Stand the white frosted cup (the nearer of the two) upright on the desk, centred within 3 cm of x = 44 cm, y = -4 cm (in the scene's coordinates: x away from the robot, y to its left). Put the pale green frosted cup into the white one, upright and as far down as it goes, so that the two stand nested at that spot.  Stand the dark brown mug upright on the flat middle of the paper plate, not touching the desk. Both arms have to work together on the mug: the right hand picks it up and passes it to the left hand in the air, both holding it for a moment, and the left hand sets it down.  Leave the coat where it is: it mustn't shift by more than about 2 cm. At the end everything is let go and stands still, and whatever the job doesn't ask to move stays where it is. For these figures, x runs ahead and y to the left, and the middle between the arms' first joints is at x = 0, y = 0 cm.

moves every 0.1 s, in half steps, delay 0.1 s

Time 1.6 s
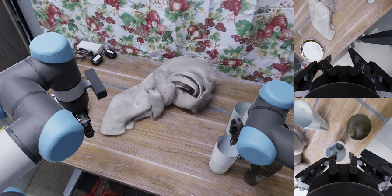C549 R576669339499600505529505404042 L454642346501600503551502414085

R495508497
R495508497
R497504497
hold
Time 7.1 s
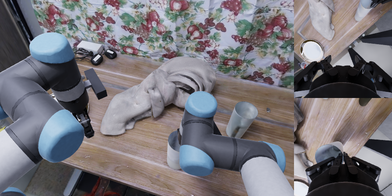C549 R534681341498600504529504404004 L454642346502600503551502414085

R498504499
hold
hold
R499500498500500500537
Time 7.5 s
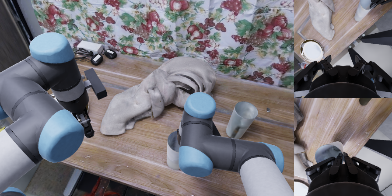C549 R534681341499600504529504404004 L454642346502600503551502414085

R499500498500500500537
R499498498500500500537
R499498498500500500537
R499476498500500500525
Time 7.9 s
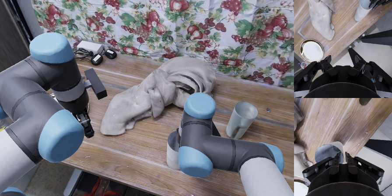C549 R534682341499600504529504404032 L454642346502600503551502414085

R499456498500500500509
R499432498
R501412498
R514416506
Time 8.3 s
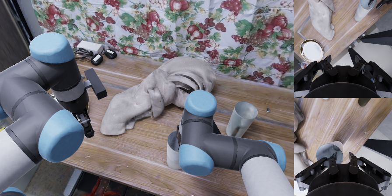C549 R534677341499600504529504404042 L454642346501600503551502414085

R529424512
R561440530
R591454546
R629468568
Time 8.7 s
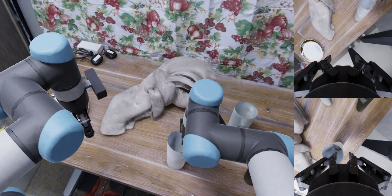C549 R538669342499600504529504404042 L454642346501600503551502414085

R659478584
R683488595
R698492601
R707496605
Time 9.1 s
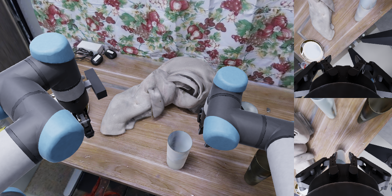C549 R557667353499600504529504404042 L454642346501600503551502414085

R711498606
R704500602
R696502598
R674502585
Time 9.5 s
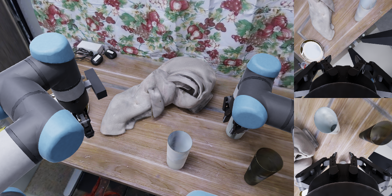C549 R581667365499600504529504404042 L454642346501600503551502414085

R655502577
R623500561
R598500548
R566498532
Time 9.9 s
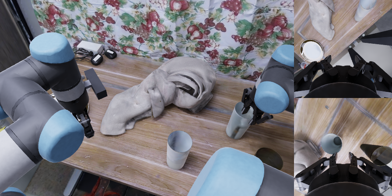C549 R598668374499600504529504404042 L454642346501600503551502414085

R541498519
R524498511
R514498506
R509496503
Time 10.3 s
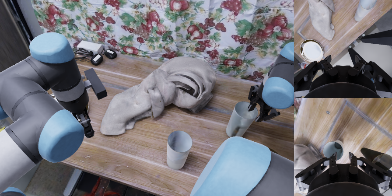C549 R603668376499600504529504404042 L454642346501600503551502414085

R507496502
R504496501
R502498501
hold
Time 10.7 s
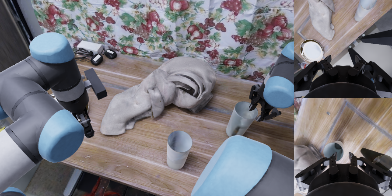C549 R603668376499600504529504404042 L454642346501600503551502414085

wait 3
R498514499
R496528499
R496544499
R494556502
R494562502
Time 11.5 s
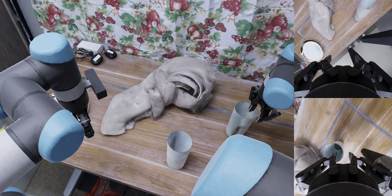C549 R603671376499600504529504404042 L454642346501600503551502414085

R492566502
R492562502
R492558502
R494544502
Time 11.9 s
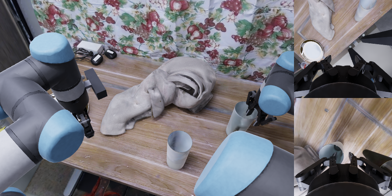C549 R603678377499600504529505404042 L454642346501600503551502414085

R494530500
R496518499
R496512499
R496508499
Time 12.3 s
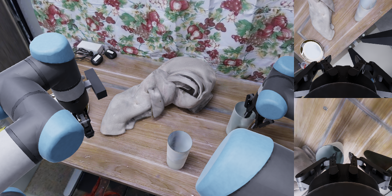C549 R603681377499600504529505404042 L454642346501600503551502414085

R496506499
R496504499
R496502499
hold
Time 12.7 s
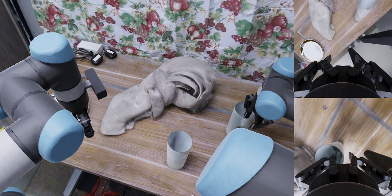C549 R603682377499600504529504404042 L454642346501600503551502414085

hold
hold
hold
hold
R502498499500500500460
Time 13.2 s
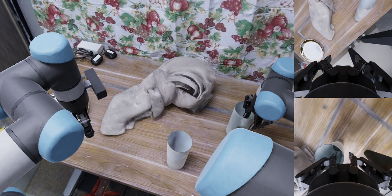C549 R602682377499600504529504404042 L454642346501600503551502414085

R502498499500500500460
R502498499500500500460
hold
R502498499500500500473
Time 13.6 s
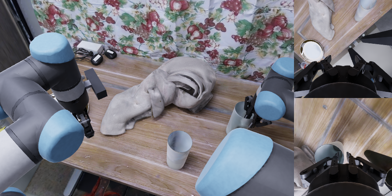C549 R602682377498600504529504404011 L454642346501600503551502414085

R501498502500500500488
R502498501
hold
hold
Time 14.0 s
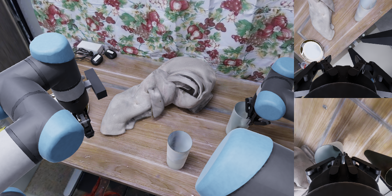C549 R603681377499600504529504404004 L454642346501600503551502414085

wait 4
R500482500
R500464500
R488444495
R478428490
R455406476
R433390466
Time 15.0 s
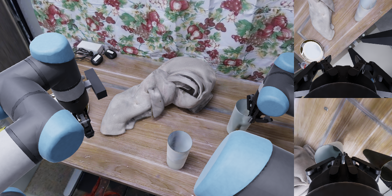C549 R601675376498600504529504404004 L454642346501600503551502414085

R406368453
R387350442
R367342433
R357340428
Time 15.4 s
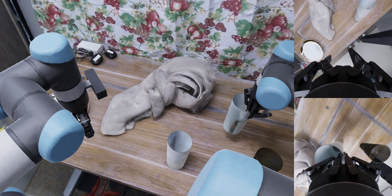C549 R591659370498600504529504404004 L454642346501600503551502414085

R342350420
R332362415
R320386408
R312406402
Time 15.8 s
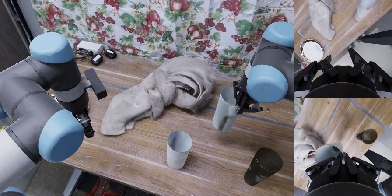C549 R572642361498600504529504404004 L454642346501600503551502414085

R311434400
R316456401
R335476410
R352490419
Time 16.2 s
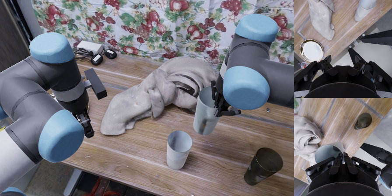C549 R550634350498600504529504404004 L454642346501600503551502414085

R382498435
R407502447
R437504463
R461504474
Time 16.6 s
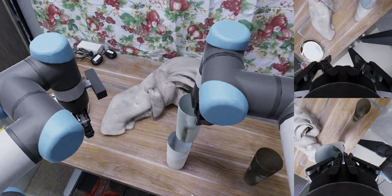C549 R536633343498600504529504404004 L454642346501600503551502414085

R476504484
R487502491
R492502494
R494502495
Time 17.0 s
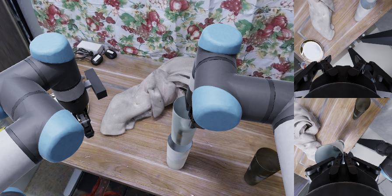C549 R534634342498600504529504404004 L454642346501600503551502414085

R496502495
R497502497
hold
hold
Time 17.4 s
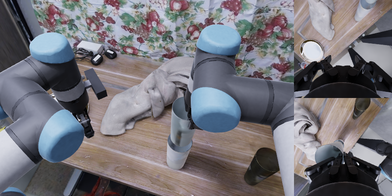C549 R533634341498600504529504404004 L454642346501600503551502414085

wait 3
R505512503
R506526505
R505542503
R505552503
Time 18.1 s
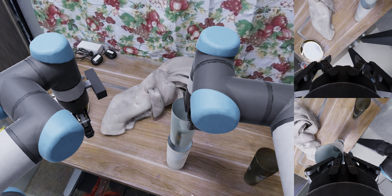C549 R534636341499600504529504404004 L454642346501600503551502414085

R505568503
R504582501
R504606501
R502628501
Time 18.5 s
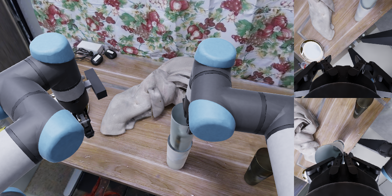C549 R534644341499600504529505404004 L454642346501600503551502414085

R502634501
R502636501
R502616501
R502594499
